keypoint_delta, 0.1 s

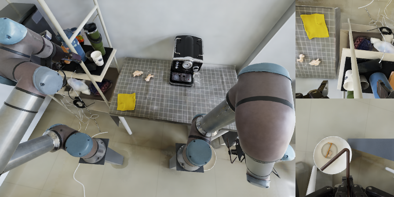R 510 949 121, -27 96 12, -96 -28 3, 5. L -412 496 514, 4 87 49, -100 0 8, 88. Camera 930, -3 87 49, 100 4 0

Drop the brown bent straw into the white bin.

R483625496478493513490492518
